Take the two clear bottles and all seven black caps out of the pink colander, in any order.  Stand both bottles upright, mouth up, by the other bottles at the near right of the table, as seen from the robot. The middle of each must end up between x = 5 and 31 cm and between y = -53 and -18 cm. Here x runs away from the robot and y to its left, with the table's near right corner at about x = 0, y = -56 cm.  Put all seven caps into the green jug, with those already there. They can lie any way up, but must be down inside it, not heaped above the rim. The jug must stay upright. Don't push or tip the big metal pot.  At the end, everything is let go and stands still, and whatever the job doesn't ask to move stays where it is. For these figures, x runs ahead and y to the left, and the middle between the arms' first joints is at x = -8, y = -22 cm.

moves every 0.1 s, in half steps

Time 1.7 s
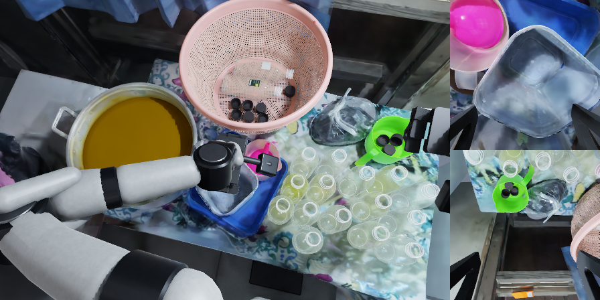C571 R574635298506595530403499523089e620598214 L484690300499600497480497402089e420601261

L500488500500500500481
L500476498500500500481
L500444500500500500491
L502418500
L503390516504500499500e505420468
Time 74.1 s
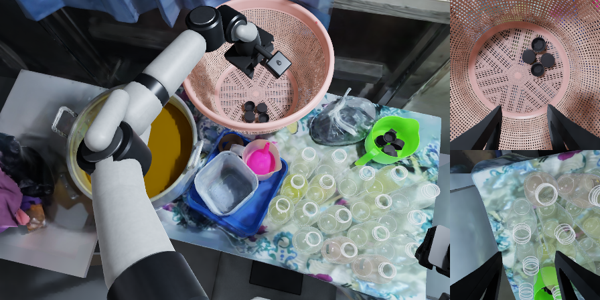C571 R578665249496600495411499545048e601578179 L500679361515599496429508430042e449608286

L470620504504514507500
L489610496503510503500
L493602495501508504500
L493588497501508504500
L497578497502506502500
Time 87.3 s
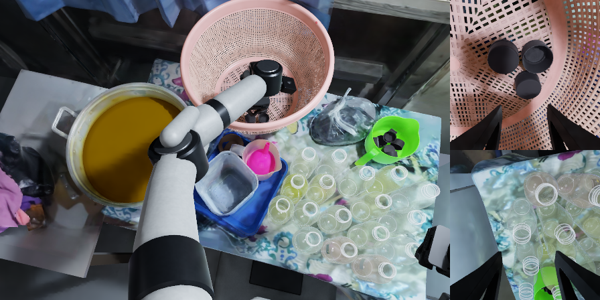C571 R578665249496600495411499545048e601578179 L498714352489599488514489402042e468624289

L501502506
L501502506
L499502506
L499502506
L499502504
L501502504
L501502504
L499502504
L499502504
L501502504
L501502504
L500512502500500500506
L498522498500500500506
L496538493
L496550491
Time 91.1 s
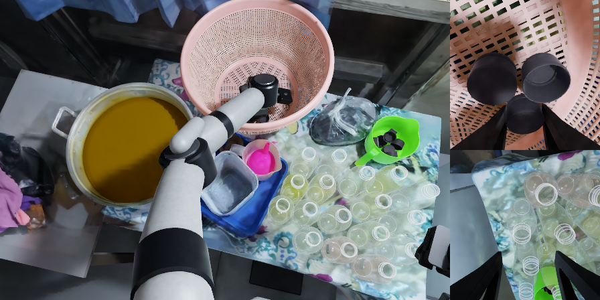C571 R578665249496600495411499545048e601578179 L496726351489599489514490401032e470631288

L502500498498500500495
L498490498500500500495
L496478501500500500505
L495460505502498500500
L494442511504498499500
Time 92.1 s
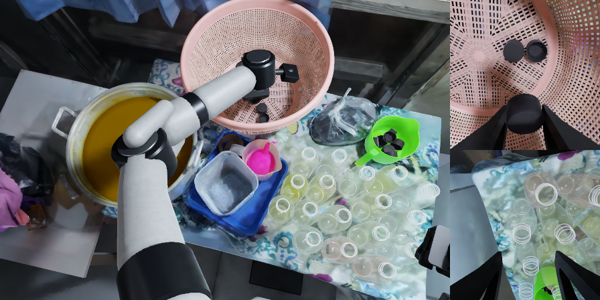C571 R578665249496600495411499545048e601578179 L499695354500600498511498401032e455615288

L508360510502502481500
L532368497501504475500
L552376487502506471500
L585410466504508469500
L602440452505508468500
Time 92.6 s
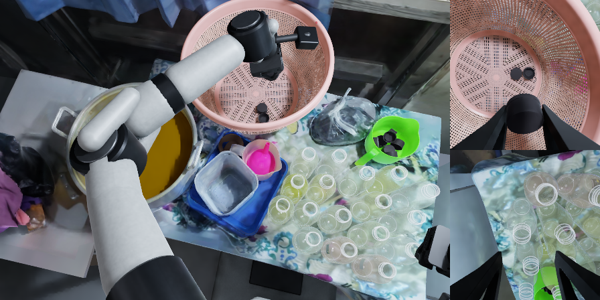C571 R578665249496600495411499545048e601578179 L514665352525597502506501400032e448606285

L611482437506506470500
L612514429504506472500
L613530427502504473500
L621528425504506472500e524596505
L622530429505506474500e537600502
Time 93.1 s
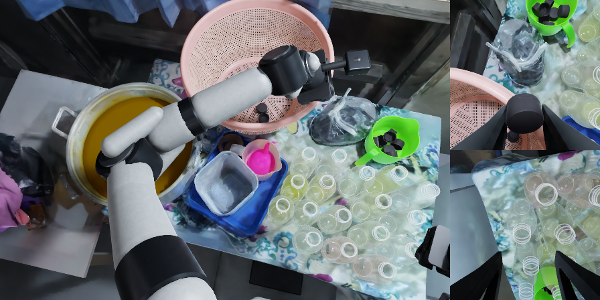C571 R578665249496600495411499545048e601578179 L543667336548587507502507400032e450621286

L621540433505506474500
L617550446504506479500
L619558454502506481500
L616572467501504485500
L607582475500502490500
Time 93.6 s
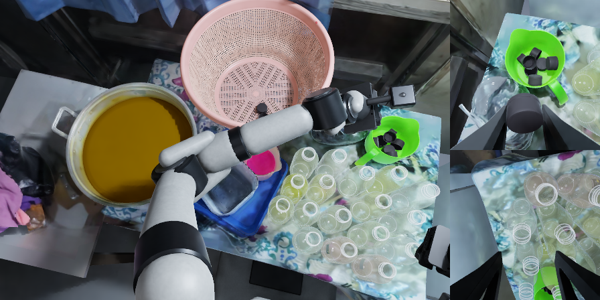C571 R578665249496600495411499545048e601578179 L572683327562578510501511401032e467641285

L597588485501502494500
L593588494
L577580498
L569568496
L563556497
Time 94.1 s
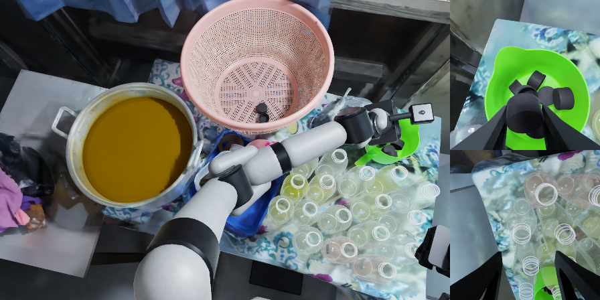C571 R578665249496600495411499545048e601578179 L590704328563577510501512401032e487647281

L557552498
L547540498
L538530498
L528518498
L518510496
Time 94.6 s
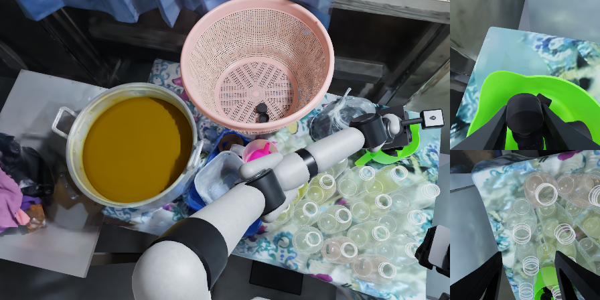C571 R578665249496600495411499545048e601578179 L600712329564576510501512401032e500646278

L505510495
L498508498
hold
hold
hold
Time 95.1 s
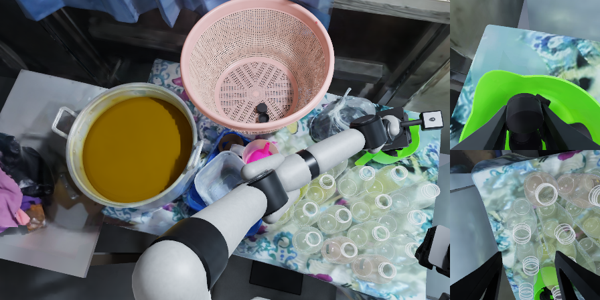C571 R578665249496600495411499545048e601578179 L600714328563577509501512401032e501646278

L500500500500502500514
L500500498500502500512
L500500500500500500507
hold
hold
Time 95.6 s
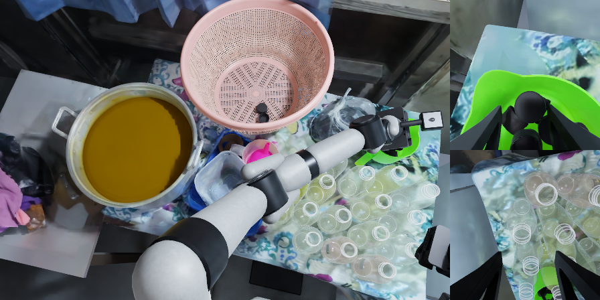C571 R578665249496600495411499545048e601578179 L600714328563577509500512401043e500646278

hold
L494492499
L487484499
L474472495
L462464496
L447448499
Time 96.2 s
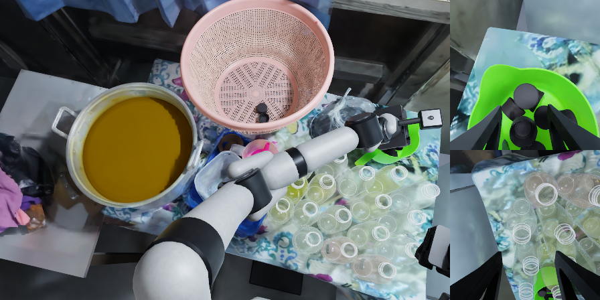C571 R578665249496600495411499545048e601578179 L596707327564576508500511401043e492648280

L438438499
L426426497
L419418495
L408414499501502504500
L401416505501504506500
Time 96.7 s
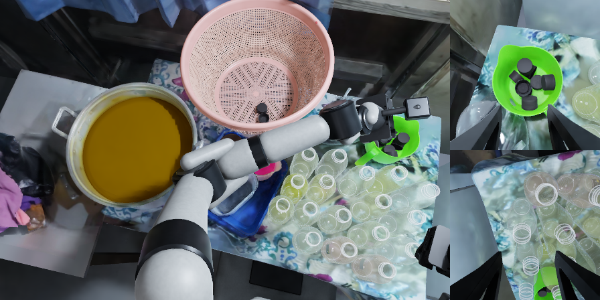C571 R578665249496600495411499545048e601578179 L578686325564576508499512401043e471643284

L390422519502506510500
L387428526504510511500
L382442540505514515500
L380450550505518515500
L380460560508522517500
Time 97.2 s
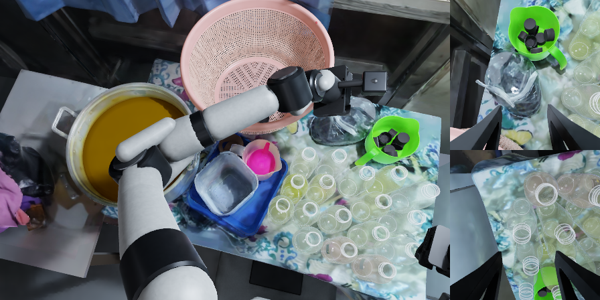C571 R578665249496600495411499545048e601578179 L550671333557582502484514402043e450626285

L382470568508524519500
L379480575509522521500
L379484577509522521500
L384496572509524521500
L388510567509526521500
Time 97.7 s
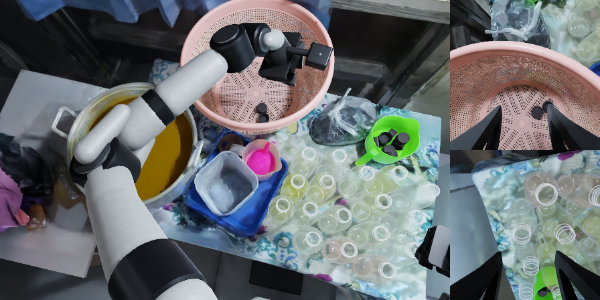C571 R578665249496600495411499545048e601578179 L521667351542591497459516410043e442615284

L401548554507526521500
L414578545506524519500
L447608521503520516500
L472628502501516512500
L492620493502514508500
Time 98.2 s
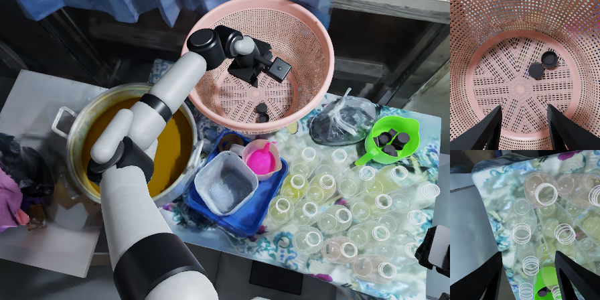C571 R578665249496600495411499545048e601578179 L504690360527596496441513420043e446621285

L498610492501512506500
L503590493501510504500
L503578495500506502500
L503558497500506502500
L502546498
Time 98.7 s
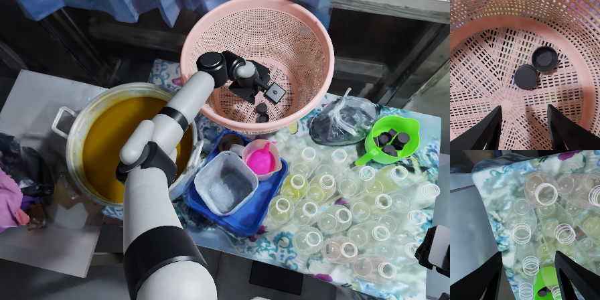C571 R578665249496600495411499545048e601578179 L502710359522597495435511425043e452630286

L506530499500502500500
L506520499500502502500
L504508499
hold
hold
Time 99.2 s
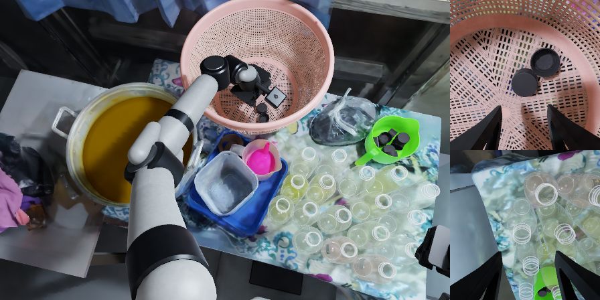C571 R578665249496600495411499545048e601578179 L502714359521598495434510425043e455632286

hold
L504510501502500498517
L506520499502500498517
L507538494500500500509
L510548492
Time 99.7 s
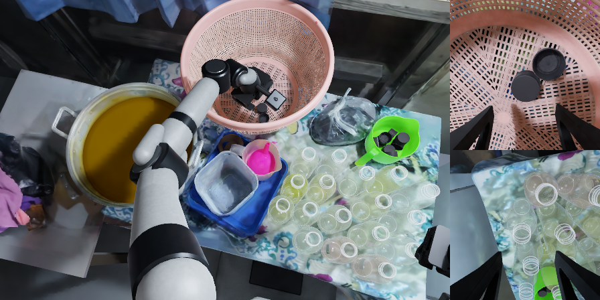C571 R578665249496600495411499545048e601578179 L503719360521598496434511425058e457634286

L513544493
L513536493
L510524498
L510516498
L506508499
